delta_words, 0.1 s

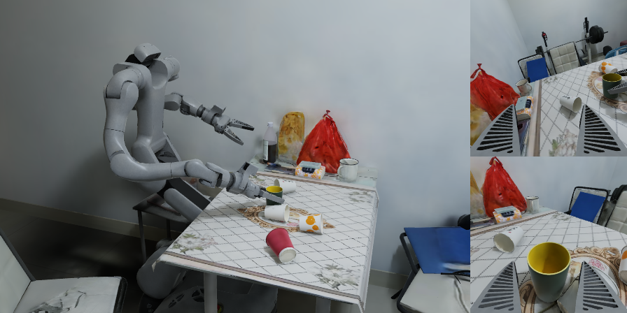R 163 800 1708, 76 47 44, 50 0 -87, 119. L 57 636 2038, 87 39 -29, -41 28 -87, 119. Camera 878, 0 34 94, 100 0 0

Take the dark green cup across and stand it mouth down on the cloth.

R up 1 tipaway 0 close 4 L close 5
